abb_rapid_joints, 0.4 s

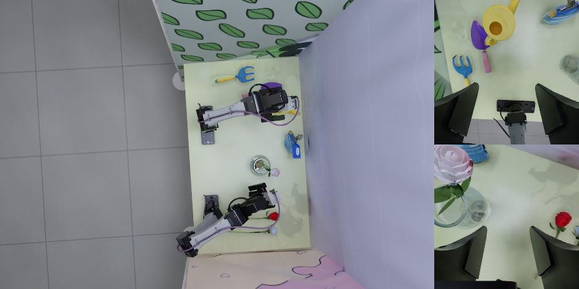R joints 28 54 57 -42 3 7, 242 -106 217, 70 32 -64, 37 -93 -6, 67. L joints 11 84 111 -87 4 9, 274 279 312, 50 3 -86, 3 -100 -1, 87. Camera -18 110 2007, 3 1 -100, 100 -6 3
T_ROB_R: MoveAbsJ [28.0,54.1,56.9,-42.5,2.7,6.8], vmax, fine, tool0;
T_ROB_R: g_MoveTo 66.5;
T_ROB_L: MoveAbsJ [11.3,84.4,111.1,-86.8,4.1,8.9], vmax, fine, tool0;
T_ROB_L: g_MoveTo 87.0;

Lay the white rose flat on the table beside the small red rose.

T_ROB_R: MoveAbsJ [39.6,47.3,48.6,-16.9,6.0,2.1], vmax, fine, tool0;
T_ROB_R: g_MoveTo 69.1;
